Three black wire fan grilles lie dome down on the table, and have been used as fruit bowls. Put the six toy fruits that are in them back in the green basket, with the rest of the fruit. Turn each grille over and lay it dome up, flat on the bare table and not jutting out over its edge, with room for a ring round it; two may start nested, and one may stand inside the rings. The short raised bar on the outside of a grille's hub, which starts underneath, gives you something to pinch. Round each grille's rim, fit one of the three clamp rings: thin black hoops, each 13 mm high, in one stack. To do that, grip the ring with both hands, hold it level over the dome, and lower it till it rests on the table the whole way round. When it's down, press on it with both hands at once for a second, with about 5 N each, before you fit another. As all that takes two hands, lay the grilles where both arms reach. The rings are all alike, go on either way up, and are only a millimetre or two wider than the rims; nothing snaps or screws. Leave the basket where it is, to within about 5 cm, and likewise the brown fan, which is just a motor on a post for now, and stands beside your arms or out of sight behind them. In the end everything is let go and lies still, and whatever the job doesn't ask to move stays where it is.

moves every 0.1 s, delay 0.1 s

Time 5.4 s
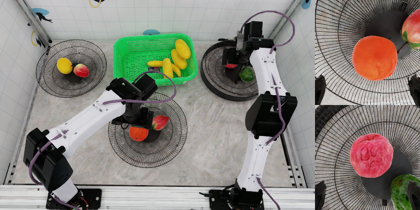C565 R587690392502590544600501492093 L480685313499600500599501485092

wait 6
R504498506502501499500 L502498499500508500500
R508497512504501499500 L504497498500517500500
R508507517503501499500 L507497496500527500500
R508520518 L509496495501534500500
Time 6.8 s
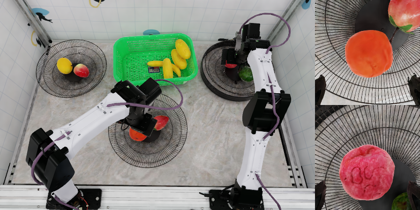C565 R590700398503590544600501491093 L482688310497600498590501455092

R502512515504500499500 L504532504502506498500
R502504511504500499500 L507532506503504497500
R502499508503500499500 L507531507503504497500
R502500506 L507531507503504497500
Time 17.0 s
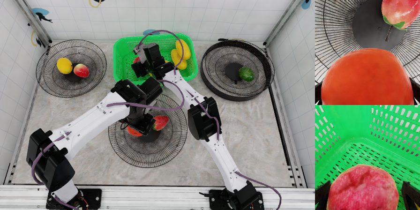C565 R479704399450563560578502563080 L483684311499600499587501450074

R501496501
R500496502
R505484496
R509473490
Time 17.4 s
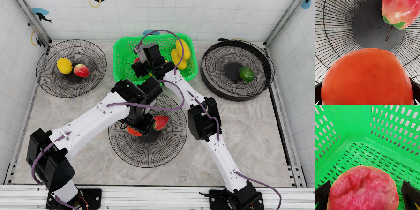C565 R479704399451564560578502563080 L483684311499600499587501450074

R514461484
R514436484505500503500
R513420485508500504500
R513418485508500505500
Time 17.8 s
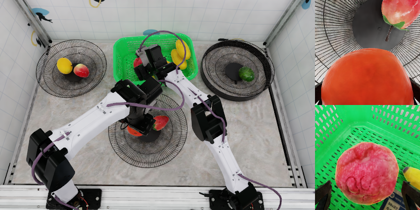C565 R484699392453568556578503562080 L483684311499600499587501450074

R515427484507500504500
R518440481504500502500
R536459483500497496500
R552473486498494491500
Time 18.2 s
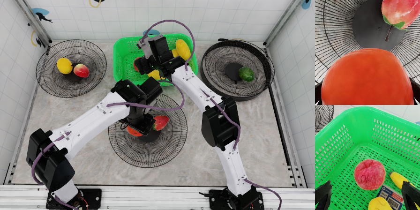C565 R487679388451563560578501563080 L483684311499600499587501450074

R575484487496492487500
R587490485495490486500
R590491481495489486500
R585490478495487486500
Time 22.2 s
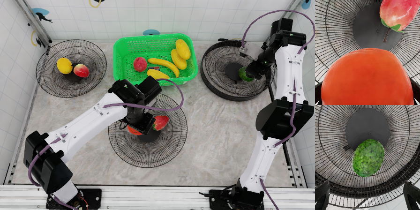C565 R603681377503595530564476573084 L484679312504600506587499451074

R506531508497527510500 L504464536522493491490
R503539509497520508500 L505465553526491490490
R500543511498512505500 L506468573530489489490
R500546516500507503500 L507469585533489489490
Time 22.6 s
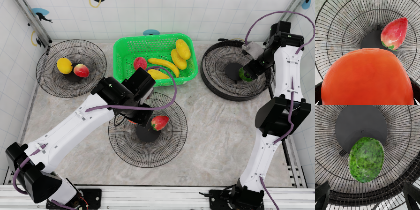C565 R605689377502597525580484558084 L484669323513596527590500457074

R500546519502504502500 L509472594533489489490
R500542520503503501500 L512476600533490490490
R499529518503502501500 L514487604531491492490
R499516515503502501500 L515497604528492495490
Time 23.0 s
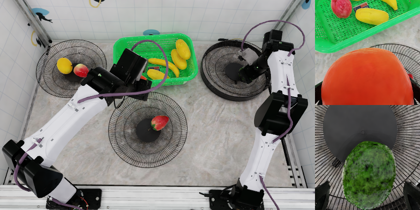C565 R606701380501597523581485556084 L485660349518581555595499469074

R498509511503502501500 L515505604527493495490
R497504509503502501500 L514506603527493495490
R497503509503501501500 L513515597525494495490
R497504507 L513523591522495496490
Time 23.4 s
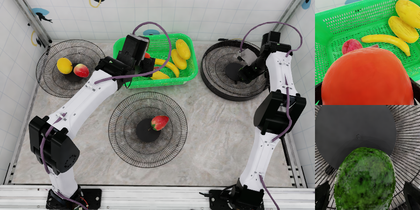C565 R606702381502597525582484556084 L488666377517568571597500477074

R496504505501501501460 L512530574518496497490
R497505504501501501460 L512533560514497498490
R498505502500500501460 L511534549511498499490
R498504501500500501460 L511534545510499500490
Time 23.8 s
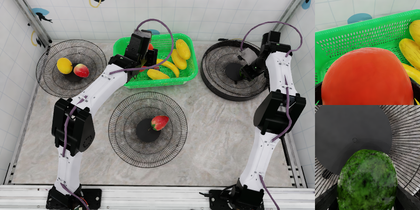C565 R606703382502596527583483554054 L491678394516561577598499480074

R498503500499500501460 L509538543508500500490
R498503499499500501460 L507544542507500501490
R498503499499499500460 L506544538506500501490
R498503499 L506542534505500501490
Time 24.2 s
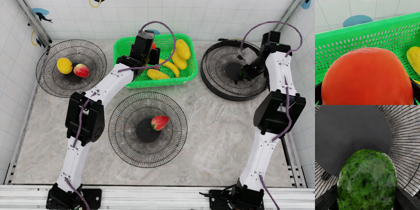C565 R606703383502596527583483554054 L492689405516559580598500481074

R498503499 L506529524504500500490
R498503499 L506516516505501500490
R498491495 L504509510505501500490
R497479491 L504507509505501500490
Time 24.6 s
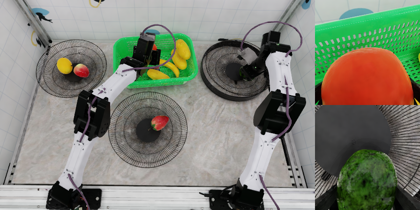C565 R606703383502596527583483554054 L493694409515558580598500481074

R496466486 L503508508504501500515
R496452483 L503509508503501501515
R496443482 L501500499502501501513
R497436483 L499489490
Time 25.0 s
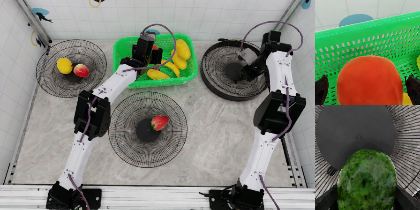C565 R605700380500597523583487554054 L494694410516556581598500480087

R498443486504500499490 L496476480
R499452488504500499490 L495460472
R500457491504500498490 L495439469503500499500
R501458494505500498490 L495427469504499498500
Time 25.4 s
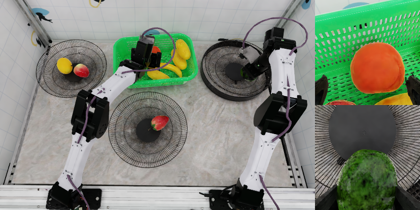C565 R605696378499598521583489555054 L491692405515558580598501480087

R501459496506500498490 L483440470500496499500
R501463495505500498490 L470461472495493500500
R501467495505500498490 L446487472488489501500
R502470497505500498490 L426503473483486501500
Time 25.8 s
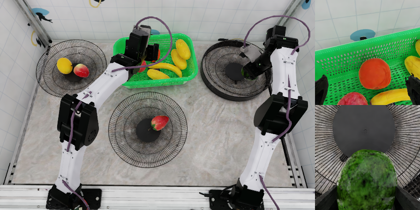C565 R604692377500597522583488555054 L487675400515555582598500482087

R502478500505500498490 L408507475481482500500
R502492500 L405502475481482498500
R502503501 L412499471481483496500
R502509500 L420499468481485494500
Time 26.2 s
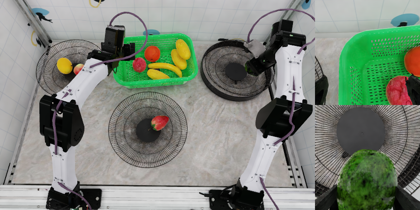C565 R604684377501596528583484554054 L455677399498567574600500503087

R501509499 L424503465480486493500
R501509499 L425505465480485493500
R501508500 L426503466480484492500
R501505501 L428498468480483491500
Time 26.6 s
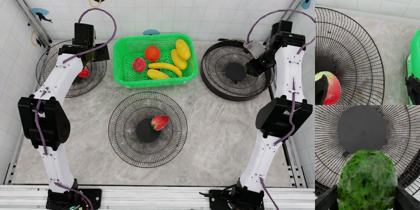C565 R604685376501596526583485554053 L427680393489579561598499520087

R501504502 L432502469480483491500
R501503502 L435518467476483491500
R502502503 L451533465473485491500
R501502502 L465537465473488491500
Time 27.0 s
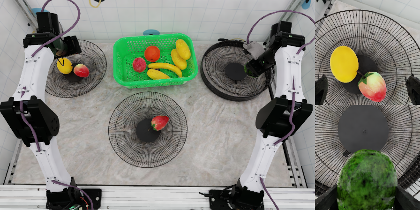C565 R604686376500597526583485554053 L401676391482584551592497539087

R501501502 L488528468479493492500
R501501502 L503518472484496493500
L512512476488498494500
L511509483491498495500
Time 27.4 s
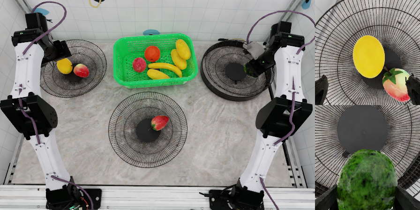C565 R604686376501597526583485554053 L394680387482590540590499544087

L511511485492499496500
L511510486493499496500
L510510488493499496500
L508509490494500497500
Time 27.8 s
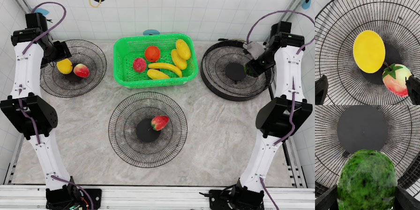C565 R604686376501596526583485554053 L396681385483592537589498545087

L506507492496500498500
R500503500 L503504496
R500504499 L501502498
R499504499
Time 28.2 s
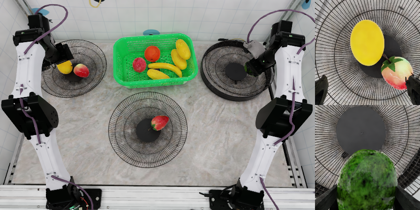C565 R604685377501596527583484554053 L397683383485593533589498546087

R499504499
R500504499
R500504499 L499497501
R500503499 L499495502
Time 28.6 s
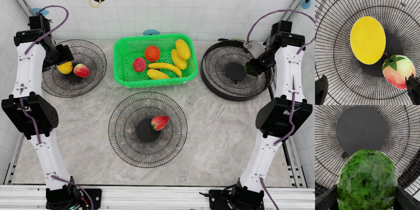C565 R604685377501596527583484554053 L397684382485594532589498546087

R499502499 L499495502
L499495502
R496491500506500502490 L495505510
R492480501513500504490 L492515518502501502500
R473459507523500509490 L489526523502501502500
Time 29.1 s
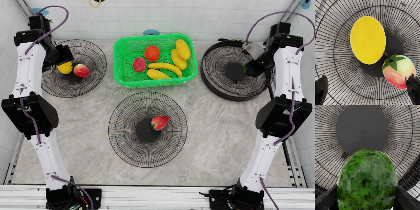C565 R604692375500597523583488555053 L397684383485593533589498546087

R454427519536499513490 L488538525
R437413529540500517490 L487544524
R419418534539499520490 L486541524502501502500
R409437534531499522490 L487535523503501503500
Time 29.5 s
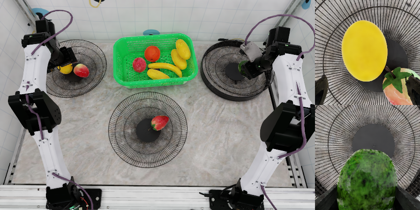C565 R590677378490587548584482551053 L396696388486594531589499546087

R407454529524500523490 L487532522504501503500
R410462527519502522490 L488523517503501502500
R412461524518503521490 L489517512502501502500
R414462524516504519490 L490512508
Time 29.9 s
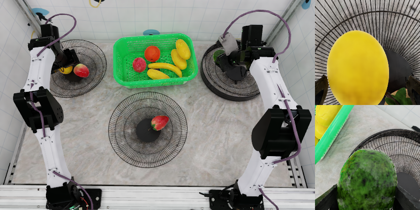C565 R561675385475578558585489551053 L396702392485593532589498545087

R415468524514505518490 L490508507
R418480524510507515490 L490506507502501502500
R421492528507509513490 L490506507
R429504530504512509490 L491506506501501502460
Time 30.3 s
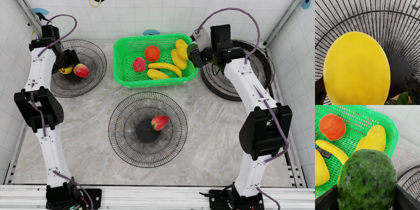C565 R533673389466571562586496551053 L395703393485593533589498545087

R437509529502514507490 L493505504501500501460
R459513530503512506490 L496501502501500501460
R479518529504510505490 L499500500500500501460
R492523529504508504490 L500501499499500500460
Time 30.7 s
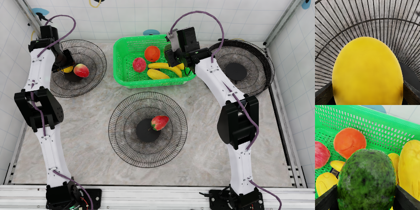C565 R514685395468572562589499546053 L393704394485592535590498544057

R495523534506507505490 L500501498499500500460
R492516534507505505490 L500501498499500500460
R491510532508504505490 L500500498
R494495525509503505490 L500500498
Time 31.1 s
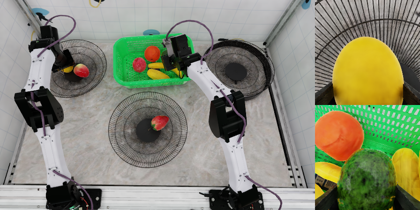C565 R513697402470572563590499543053 L393704394485593535590498544056

R497494515505503504490 L500500498
R499495509503503504490 L502489493
R499495508503503504490 L503478489
R499494507503503503520 L505465484
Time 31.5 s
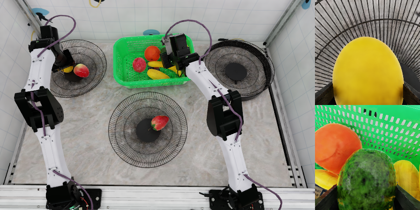C565 R512697404470570565590499543053 L393704394485593535590498544056

R499495507503502503520 L506452479
R502483501502502503516 L507442477
R505470494503502503500 L507435480
R508457487503501502500 L506441486504500501490
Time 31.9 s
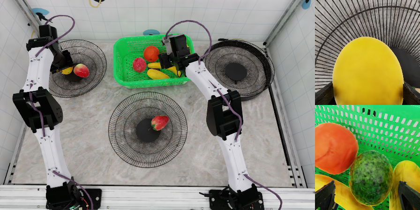C565 R512698405470570565591500542071 L394699389485594530590500544056

R510443481503501502500 L505453490504500501490
R511424480505500502500 L504465492503500501490
R512417478506500502500 L504472493
R509426464497507504500 L504472494503500501490
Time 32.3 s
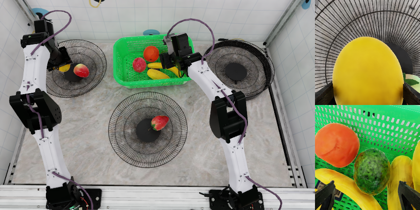C565 R514687401470568566591500541071 L394694388485594531590500544056

R506442451488514506500 L503471496504500501490
R499462431478522508508 L502473496504499501490
R491471416472527510508 L501479498504499501490
R485476405470531511509 L501490499
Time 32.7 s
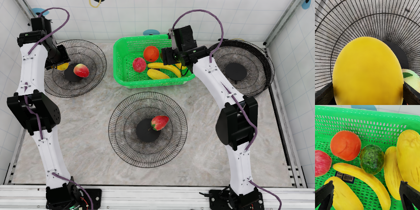C565 R514678387476577560596512524078 L394686387484592535590499544056

R487479401470534511505 L501503499
R494485402470537510506 L501511499
R500490403469539508500 L501512499
R504499401468540506500 L501508501
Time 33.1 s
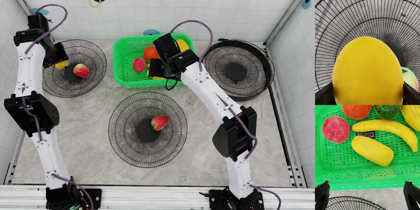C565 R505676362482589542596525488086 L394685386484592534590499544056

R505505399467541503500 L501506502
R506508401468540501500 L501504503
R505506404469539499500 L501504503
R508501418474534498500 L501502504
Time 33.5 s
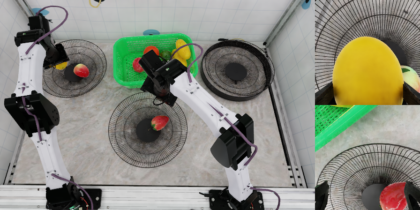C565 R501682338490597520583519448086 L395686386484593534589499545056

R510496430478529497500 L501502503
R513490450485519497500 L500502503
R515486464490512498500 L500502503
R515484472493506498500 L500503502
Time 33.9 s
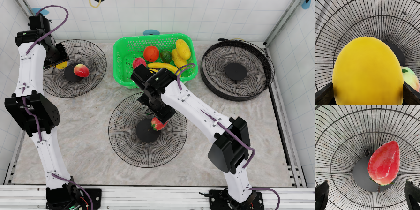C565 R500685327494600508570510429086 L395686387484592534589499545056

R515484475494503498500 L500503501
R515484476495501498500 L499503501
R514484477495500498500 L499503501
R513485479496499498500 L500503500
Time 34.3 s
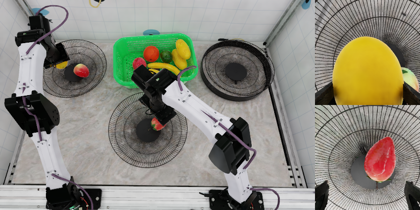C565 R502684324494600506567509426086 L395686387484592535589499545056

R509490484496499498500 L500503500
R507497488497499497500 L500503500
R504503494497499497500 L500503500
R502503498 L500503500
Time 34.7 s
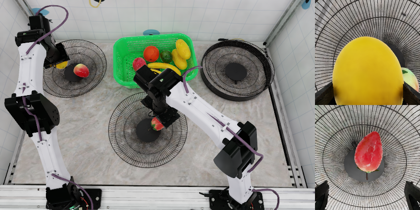C565 R504681320495600504568506427086 L395686387484592535589499545056

R501502500 L500503500
R500502502 L500502500
R499502502
R499502502
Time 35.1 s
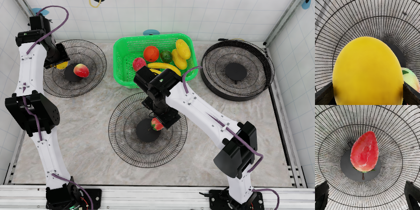C565 R504681320496600503568505427086 L395687387484593534589499545056

R499502502
R499502502
R499502502
R499502502
R499502502
R499502502
R499502502
R499502502
R499502502
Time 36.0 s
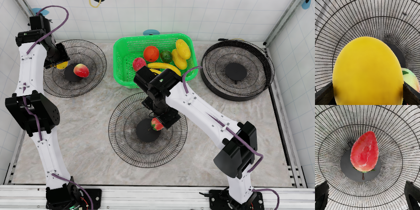C565 R504681320496600503568505427086 L395686387484592535589499545056

R499502502
R499502502
R496514505498505498500 L502490499503502501490
R493525507496511496500 L504480499507503501490
R493532507497511497496 L509470498511504502490
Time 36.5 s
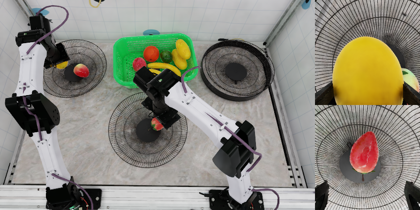C565 R503684321498600500567501425086 L395688387484593534589499545056

R495531505499509498500 L515454498516506503490
R497526503501507500500 L523438501522507503490
R498526502501505501500 L528432504525508503490
R498528502501504501500 L543435503526509503490
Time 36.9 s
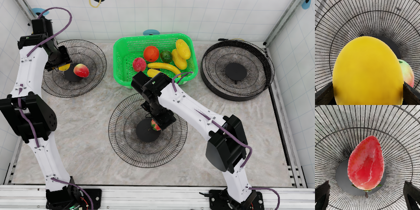C565 R503694321501600498562498422083 L401681384484589542591496541056

R498528502502503501500 L554441502527509503490
R497527503502503502500 L567450501526509502490
R497527503502503502500 L573453503526507502490
R497518503502503501500 L573458508525505501490
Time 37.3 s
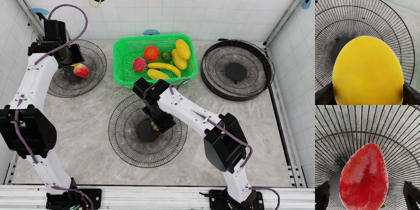C565 R503703321501600498562498422083 L422671382489580559596493528056

R497510503501503501500 L571464509523503501490
R498505502 L569473513520501501490
R500504500 L567480514518500501490
R500503500 L564491521515500502490
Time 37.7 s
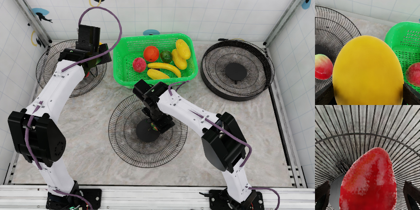C565 R502704322500600499562499422083 L450667384493570571598492518056

R501503499 L562504529511499504490
R501503499500502500460 L554515537508498506490
R502503498500502499460 L546519538506498507490
R501502499500501500460 L525520533505497507490
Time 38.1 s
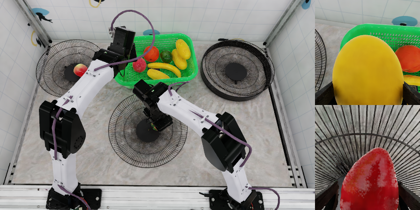C565 R502705322500600499560500420050 L472674393492566575599497514056

R501500499500500500460 L507521527503497506490
R501500499500500500460 L493526523501497505490
R501500499500500500460 L489529526502498503490
R501500499500500500460 L488533529503498502490
